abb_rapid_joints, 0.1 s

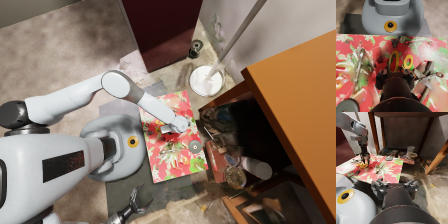R joints -120 74 70 137 20 -32 -36, 300 -317 135, 78 23 -59, 29 -96 0, 102. L joints 155 80 -86 -60 -14 -44 64, 485 34 17, -28 -4 -96, -7 100 -2, 46. Camera 504 40 888, 4 14 -99, 97 -23 0
T_ROB_R: MoveAbsJ [-120.0,74.1,70.3,136.9,19.7,-32.5,-35.9], vmax, fine, tool0;
T_ROB_R: g_MoveTo 101.8;
T_ROB_L: MoveAbsJ [155.2,79.7,-86.1,-59.7,-14.0,-43.8,64.3], vmax, fine, tool0;
T_ROB_L: g_MoveTo 46.1;

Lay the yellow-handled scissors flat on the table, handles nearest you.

T_ROB_L: g_MoveTo 6.4;
